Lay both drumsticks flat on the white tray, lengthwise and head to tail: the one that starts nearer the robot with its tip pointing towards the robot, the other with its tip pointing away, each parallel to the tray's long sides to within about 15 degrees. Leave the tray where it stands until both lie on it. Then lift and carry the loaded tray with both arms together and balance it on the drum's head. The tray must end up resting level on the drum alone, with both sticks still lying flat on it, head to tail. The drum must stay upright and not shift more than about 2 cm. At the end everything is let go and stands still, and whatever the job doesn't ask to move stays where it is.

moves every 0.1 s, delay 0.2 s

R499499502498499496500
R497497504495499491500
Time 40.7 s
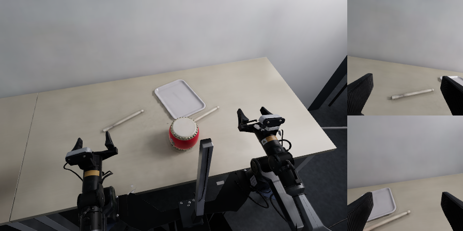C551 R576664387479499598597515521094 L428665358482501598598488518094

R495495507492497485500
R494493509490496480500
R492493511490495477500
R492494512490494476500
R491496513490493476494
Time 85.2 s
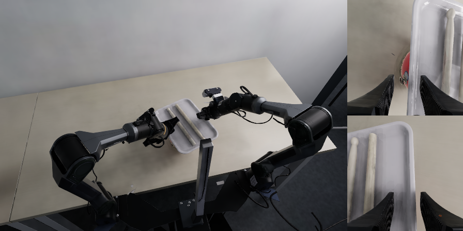C551 R533691403454580538584527546035 L490690379515587546581462545035

R524480511502499498510 L481474488501501498510
R521483510502498498506 L481481489500500499505
R513489506 L488490492
R507493503 L493495495
R503496501 L497497498
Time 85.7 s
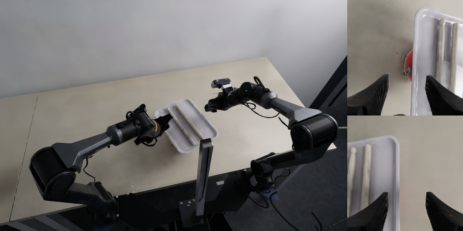C551 R541682407455581538585526546050 L484679374517587547581460544051

R502497500 L498497499
R502497501 L498497499
R502497501 L498497499
R502498501 L498498500
L499499500
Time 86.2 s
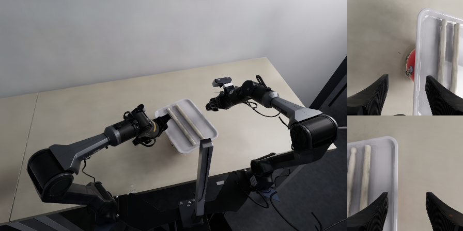C551 R542682407454580538585526547051 L483679374517587547581461544051

hold
hold
hold
hold
hold
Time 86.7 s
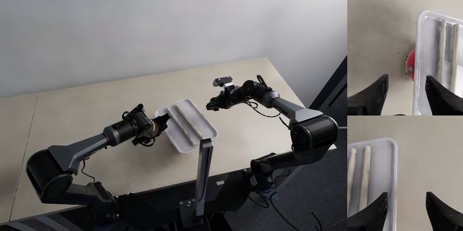C551 R543681407454580539584525547051 L483678374517587547580460544051

hold
hold
hold
hold
hold
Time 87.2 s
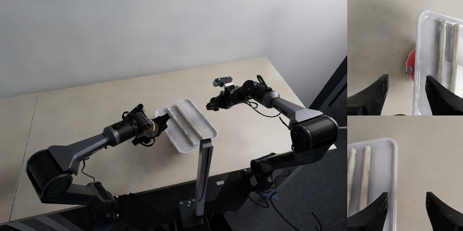C551 R543681407454580539584525547051 L483679374517587547580460544051

hold
hold
hold
hold
hold
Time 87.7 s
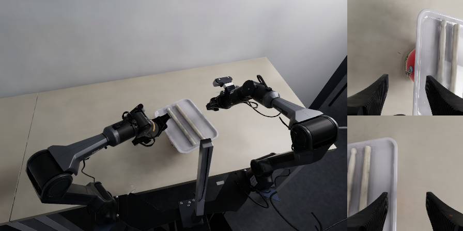C551 R543681407454580539584525547051 L483679374517587547580460544051

done
